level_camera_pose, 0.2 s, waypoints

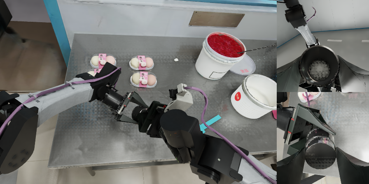R 80 482 239, -31 44 84, 90 43 11, 54. L 71 514 256, 87 34 -35, 45 -29 84, 59. Camera 698, 9 82 57, 99 -11 0
R520620310469544584590543511054 L518628314587534465545471584059

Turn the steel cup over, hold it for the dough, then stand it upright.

R520621310469545584590542511040 L517626313587535465546470584040
